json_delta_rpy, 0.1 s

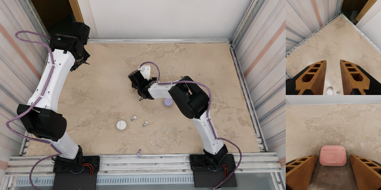R 456 -5 16, 78 -4 -62, -5 -100 0, 79. L 370 300 281, 43 37 -82, 74 -67 9, 27. Camera -177 17 950, 49 -1 -87, -2 -100 1

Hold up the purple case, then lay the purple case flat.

{"right": {"position": {"x": 0.0, "y": 0.0, "z": 8.5}}, "left": {"position": {"x": 4.1, "y": -7.5, "z": -5.1}, "rotation": {"roll": -0.5, "pitch": 0.4, "yaw": -2.3}, "grip": 0.34}}
